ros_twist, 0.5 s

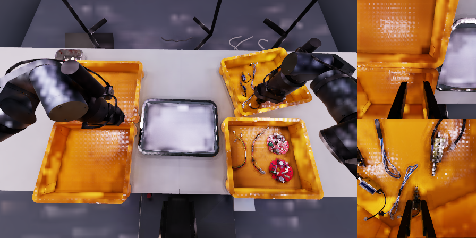R 428 -385 21, 0 0 -100, -33 -94 0, 13. L 277 255 112, 0 0 -100, 3 -100 0, 28. Camera 147 3 602, 29 1 -96, 2 -100 0

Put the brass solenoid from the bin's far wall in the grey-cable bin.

right_twist: {linear: {x: 0.000, y: -0.001, z: 0.050}, angular: {x: 0.00, y: 0.00, z: 0.00}}
right_gripper: {position: 0.028}
left_twist: {linear: {x: 0.000, y: 0.000, z: 0.000}, angular: {x: 0.00, y: 0.00, z: 0.00}}
left_gripper: {position: 0.028}
